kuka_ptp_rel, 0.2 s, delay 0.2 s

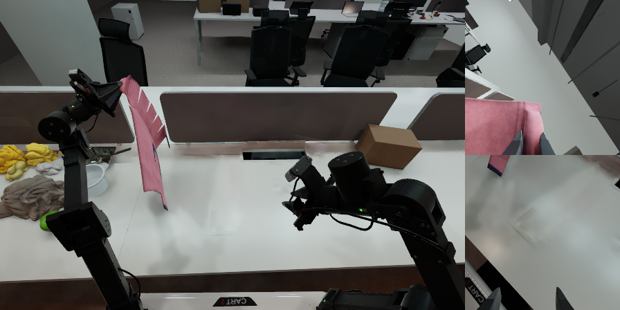R joints 40 71 115 -88 -3 -5, 193 -138 401, 48 50 -72, 72 -69 0, 39. L joints 24 114 123 63 68 -132, 459 326 561, 51 -79 34, -53 3 85, 12. Camera -98 27 856, 70 -3 -71, -2 -100 3

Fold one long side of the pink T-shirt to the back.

R: GRIP(37.6)
L: PTP_REL {A1 -4.48, A2 -6.95, A3 -9.97, A4 -7.03, A5 -2.74, A6 11.54}
L: GRIP(0.0)
